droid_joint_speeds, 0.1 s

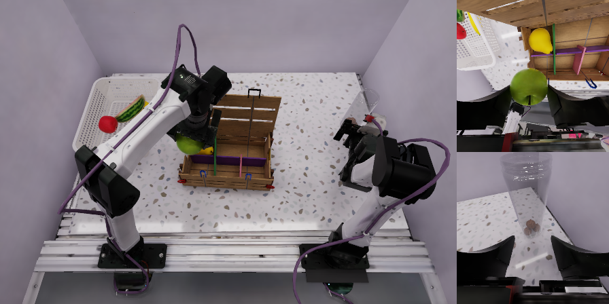R joints -18 109 28 73 1 1, 419 -444 71, 94 -33 -13, -33 -94 -2, 86. L joints -39 106 112 -87 -19 -25, 286 123 214, 32 16 -93, -18 -96 -23, 76. Camera -118 14 850, 50 0 -87, 0 -100 0

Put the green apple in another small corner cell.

[0.00, 0.00, 0.00, 0.00, 0.00, 0.00, 0.00, -0.14, 0.05, -0.30, 0.15, -0.09, -0.06, 0.35]
